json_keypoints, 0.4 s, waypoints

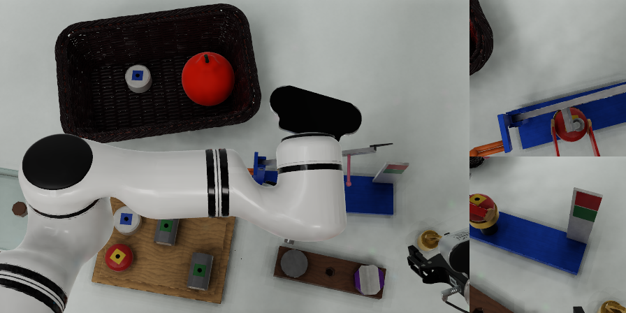R 249 -234 83, 49 17 -85, 33 -94 0, 48. L 301 -39 132, 16 -5 -99, -29 -96 0, 44. Camera 93 41 1025, 29 0 -96, 1 -100 0
{"right": {"points": [189.9, -254.5, 185.2, 237.5, -201.8, 82.7, 260.0, -266.2, 82.7]}, "left": {"points": [281.0, -32.8, 250.5, 291.4, -69.1, 132.3, 309.9, -8.1, 132.3]}}

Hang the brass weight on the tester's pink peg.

{"right": {"points": [184.1, -272.5, 178.4, 231.6, -222.6, 74.4, 251.3, -287.7, 74.4]}, "left": {"points": [282.7, -32.6, 251.7, 293.7, -67.9, 133.5, 311.6, -9.3, 133.6]}}
